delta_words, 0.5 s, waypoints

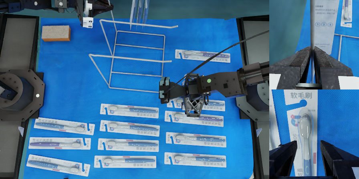R 206 740 140, 2 100 -1, 6 0 100, 32. L -76 593 437, 96 25 8, 8 1 -100, 2. Camera 768, 1 97 24, 100 -1 0

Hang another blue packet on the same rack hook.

R right 1 down 17 near 2 tipaway 0 close 7 L right 0 tipaway 0 close 2
